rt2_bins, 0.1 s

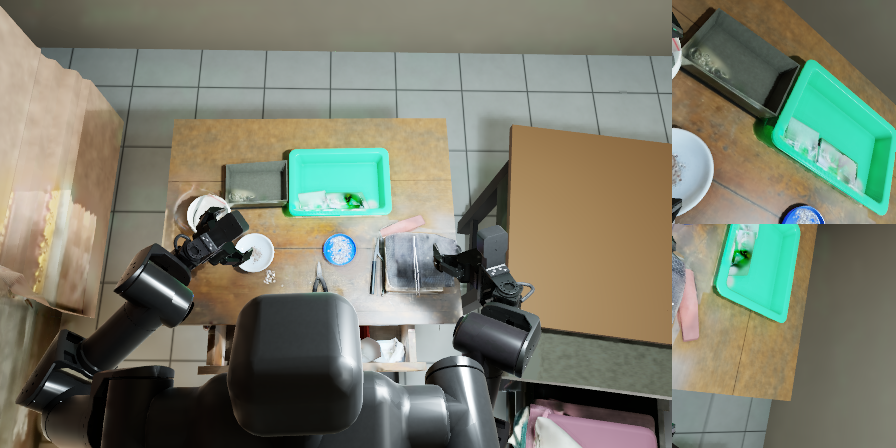R 354 -320 203, 77 24 -59, 27 -96 -3, 107. L 390 168 149, 52 -37 -77, -78 -56 -26, 102. Camera 57 -42 1259, 30 -1 -95, -1 -100 1

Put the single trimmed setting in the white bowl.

0 128 128 128 128 128 128 0 121 122 123 141 138 113 65
